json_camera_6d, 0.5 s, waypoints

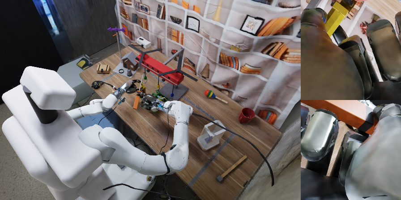R -77 -37 1198, -92 -38 -1, 18 -41 -89, 13, tips -39 -150 239, -39 -173 240, -18 -139 143, 9 -133 147, 29 -139 138. L -56 -91 1334, 94 15 32, -7 -81 59, 14, tips -11 162 229, -13 184 229, 1 151 133, 23 148 131, 42 154 122. Camera 1185, 0 -60 -80
{"right": {"position": [-0.077, -0.037, 1.198], "rotation": [-0.337, 0.827, -0.450, 0.178, -0.413, -0.893], "gripper": 0.013, "thumb": [-0.039, -0.150, 0.239], "index": [-0.039, -0.173, 0.240], "middle": [-0.018, -0.139, 0.143], "ring": [0.009, -0.133, 0.147], "little": [0.029, -0.139, 0.138]}, "left": {"position": [-0.056, -0.091, 1.334], "rotation": [-0.343, 0.573, 0.744, -0.069, -0.805, 0.589], "gripper": 0.014, "thumb": [-0.011, 0.162, 0.229], "index": [-0.013, 0.184, 0.229], "middle": [0.001, 0.151, 0.133], "ring": [0.023, 0.148, 0.131], "little": [0.042, 0.154, 0.122]}}

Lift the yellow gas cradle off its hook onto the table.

{"right": {"position": [-0.080, -0.056, 1.206], "rotation": [-0.337, 0.827, -0.450, 0.179, -0.413, -0.893], "gripper": 0.000, "thumb": [-0.039, -0.150, 0.239], "index": [-0.039, -0.172, 0.240], "middle": [-0.018, -0.139, 0.143], "ring": [0.009, -0.133, 0.147], "little": [0.029, -0.139, 0.138]}, "left": {"position": [-0.078, -0.080, 1.335], "rotation": [-0.349, 0.542, 0.765, 0.028, -0.810, 0.586], "gripper": 0.000, "thumb": [-0.011, 0.162, 0.229], "index": [-0.013, 0.184, 0.229], "middle": [0.001, 0.151, 0.133], "ring": [0.023, 0.148, 0.131], "little": [0.042, 0.154, 0.122]}}
